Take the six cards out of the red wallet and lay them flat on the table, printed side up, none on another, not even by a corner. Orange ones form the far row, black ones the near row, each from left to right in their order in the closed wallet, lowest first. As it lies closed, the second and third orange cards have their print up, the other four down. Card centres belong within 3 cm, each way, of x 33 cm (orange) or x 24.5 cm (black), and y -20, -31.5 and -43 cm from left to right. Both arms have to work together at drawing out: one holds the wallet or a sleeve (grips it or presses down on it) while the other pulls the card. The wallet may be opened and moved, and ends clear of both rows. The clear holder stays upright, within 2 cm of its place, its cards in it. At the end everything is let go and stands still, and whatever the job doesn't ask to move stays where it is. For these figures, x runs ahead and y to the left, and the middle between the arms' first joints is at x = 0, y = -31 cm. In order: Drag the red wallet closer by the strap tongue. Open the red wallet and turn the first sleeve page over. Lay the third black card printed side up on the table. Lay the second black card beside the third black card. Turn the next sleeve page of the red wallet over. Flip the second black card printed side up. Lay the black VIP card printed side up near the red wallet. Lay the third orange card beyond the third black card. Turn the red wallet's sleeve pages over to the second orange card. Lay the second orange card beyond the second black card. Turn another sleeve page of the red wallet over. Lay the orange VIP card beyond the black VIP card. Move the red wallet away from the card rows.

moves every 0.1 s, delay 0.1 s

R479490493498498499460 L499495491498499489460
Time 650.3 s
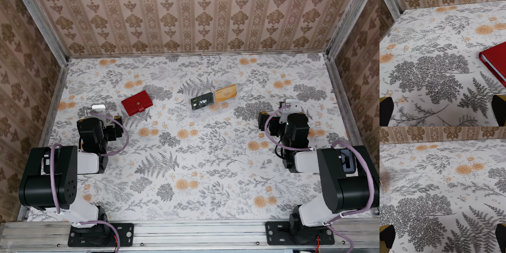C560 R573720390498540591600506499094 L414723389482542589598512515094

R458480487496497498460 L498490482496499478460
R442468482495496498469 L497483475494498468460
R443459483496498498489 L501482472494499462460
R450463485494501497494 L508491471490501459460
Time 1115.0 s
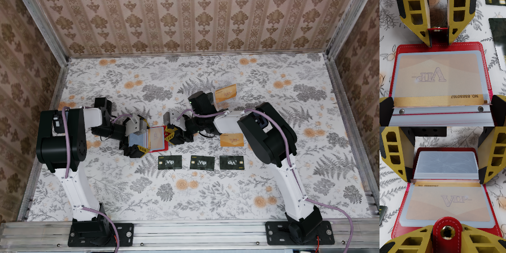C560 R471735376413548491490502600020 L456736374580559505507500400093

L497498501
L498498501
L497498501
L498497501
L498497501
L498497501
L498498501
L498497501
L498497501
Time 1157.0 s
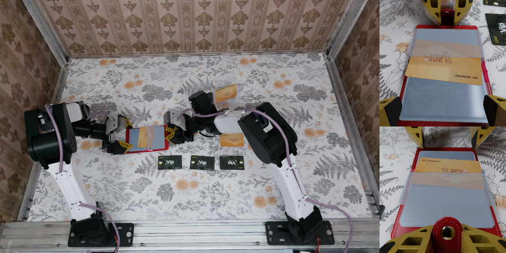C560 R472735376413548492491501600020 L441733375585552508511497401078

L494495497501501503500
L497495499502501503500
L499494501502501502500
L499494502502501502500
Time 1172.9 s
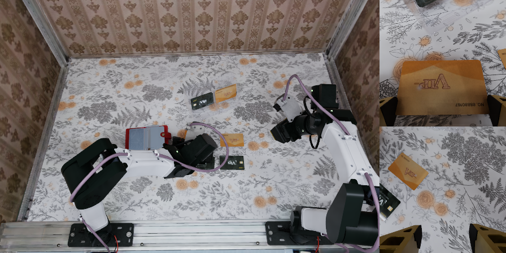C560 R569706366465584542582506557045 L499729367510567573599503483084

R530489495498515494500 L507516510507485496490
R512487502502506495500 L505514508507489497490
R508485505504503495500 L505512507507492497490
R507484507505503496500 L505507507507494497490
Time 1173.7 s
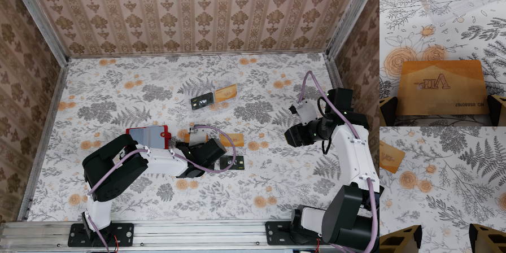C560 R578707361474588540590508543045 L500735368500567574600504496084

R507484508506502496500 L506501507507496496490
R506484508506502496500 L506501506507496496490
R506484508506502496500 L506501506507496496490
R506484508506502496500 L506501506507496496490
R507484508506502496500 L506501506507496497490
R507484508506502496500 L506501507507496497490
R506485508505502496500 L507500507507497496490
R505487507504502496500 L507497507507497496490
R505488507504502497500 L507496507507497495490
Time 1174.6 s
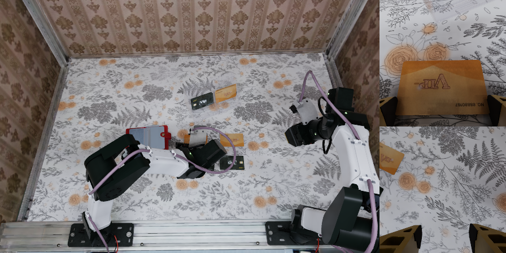C560 R579706362475588541590506543045 L500736368499566575600505497084

R505489506504502497500 L507497507506498495490
R504489506504501497500 L508497506506498495490
R504489506504501497500 L508497506506498495490
R504489506504501497500 L507498506506498496490
R504489506504501497500 L507498506506498496490
R504489506504501497500 L507498506506498496490
R504490505504501498500 L507498506506498496490
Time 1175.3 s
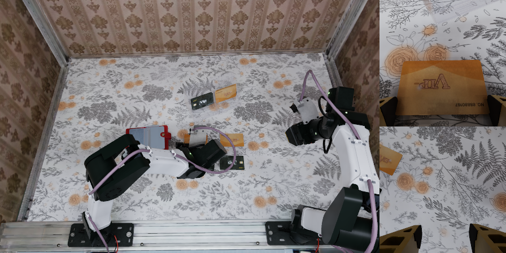C560 R579706362476588542591505542045 L500736368499566575600505498084

R502493504503501499500 L507498506506498496490
R501497502 L507498505505498496490
R501498502 L506497504504498496490
R501499502 L504497504503499497490
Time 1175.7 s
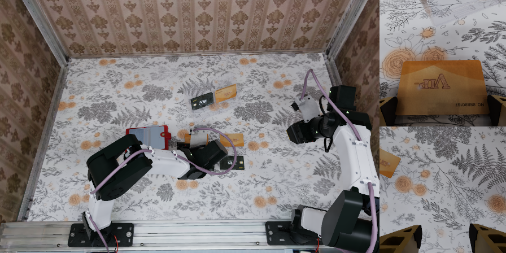C560 R580704363477587544591503542045 L501736369499564577600504499084

R501499502 L503497503502499497490
R501499502 L503498503502499498490
R501499502 L502498502
R501499502 L502498502
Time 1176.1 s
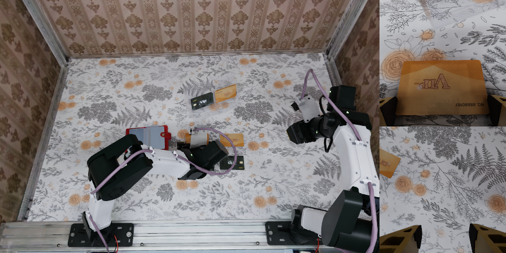C560 R580704363477587544591503542045 L501736369499563578600503499084

R501499502 L503498502
R501499502 L503499502
R501499502 L503499502
R501499502 L503499502
R501499502 L503498502
R501499502 L503498502
R500499502 L503498501
R500499502 L503498501
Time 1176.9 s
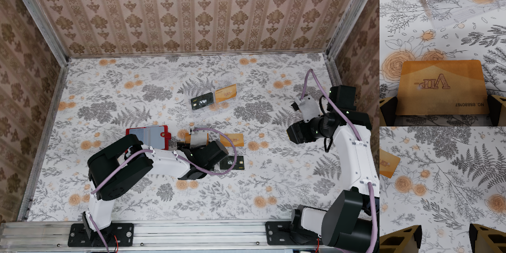C560 R580704363477587544591503541045 L501736369499562578600503500084

R500499502 L503498501501500498514
R501499502 L503499501501500498511
R501499502 L502498502501500498509
R501499502 L502499501
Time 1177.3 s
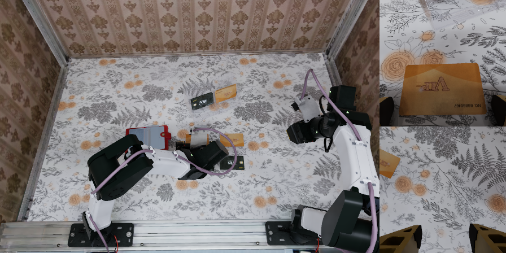C560 R580704363477587544591503541045 L501736369499562579600502500093

R500499502
R500499502
R500499502 L501498500
R501499502 L501496500
R501499502 L501488499
L501479497
L500468496
L499457494
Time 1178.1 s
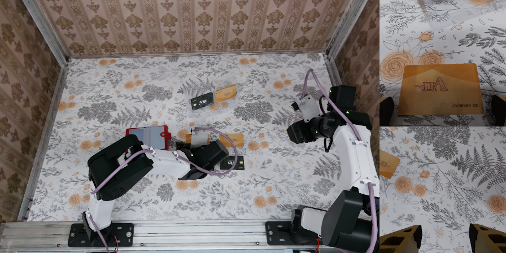C560 R580704363477587544591503541045 L502735369499562578600502499093

R498500501 L484453495501508499500
R496500501 L469455495501516499500
R476505505502490501500 L450466494500526501500
R456509509504480503500 L445473496500533501500
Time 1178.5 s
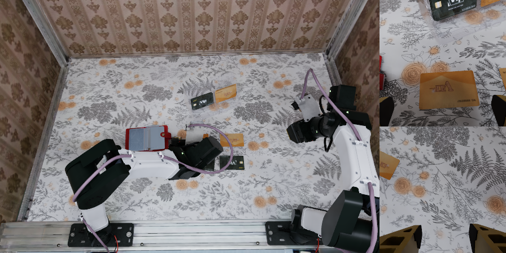C560 R579703364477586545591502542045 L496723367505561579600500493093

R438514512505472506500 L450475497501540500500
R430521512504468508500 L459473495502545498500
R426527511503465508500 L467475494503547497500
R424528511504464508500 L470480491504548497500
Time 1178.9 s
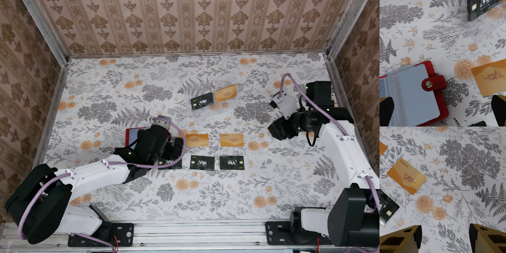C560 R561704369463583543577501564045 L471717369522562575596500471093

R424526511505464509500 L475493489503547498500
R424523511506463509500 L477503486502545499500
R424522511507466510500 L480509483501544498500
R423517512508469512500 L480510483500542497500
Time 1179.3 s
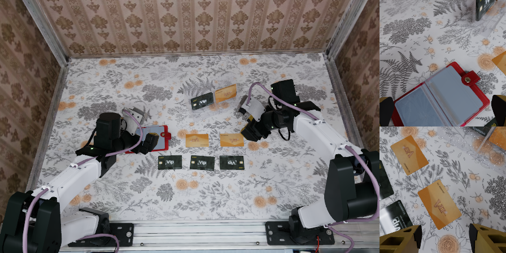C560 R538713372446579528550504586045 L454714372542560568585501447093

R423517510507472514500 L479507485501541495500
R423519508506475515500 L479497490504540493500
R424521507504476515500 L477492492506539492500
R424522505504477515500 L477493489506538491500
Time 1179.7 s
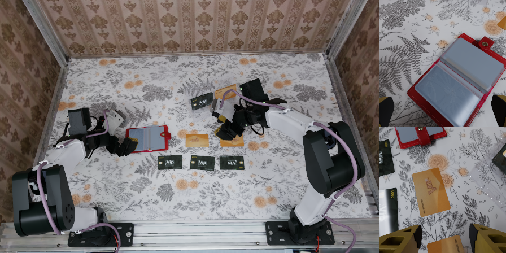C560 R515719375432572516525503597045 L439720374556565552568499427093

R424521505503477516500 L476494487505536489500
R425522503503477516500 L476494484504534488500
R437522500502481513500 L491490481504526487500
R449522496501485510500 L507485478503518487500
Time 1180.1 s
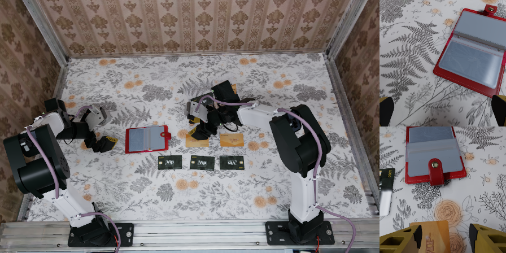C560 R491726379422562503505501600045 L424724377567565535545501411093

R463520493500490507500 L519480478502511486500
R471519493499493505500 L519479485502506486500
R477518492498495503500 L516480490502503487500
R480518492496497502500 L514480493501501487500
